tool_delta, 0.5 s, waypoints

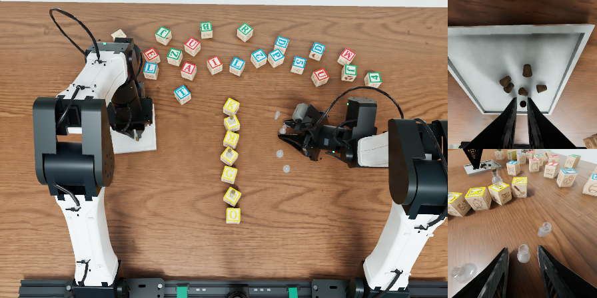R 165 863 359, -83 43 36, 40 1 92, 38. L -196 858 347, 1 97 -23, 100 1 8, 16. Camera 877, 2 94 34, 100 -2 0

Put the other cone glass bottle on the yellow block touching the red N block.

R501502500499500499501 L500501501499501501501
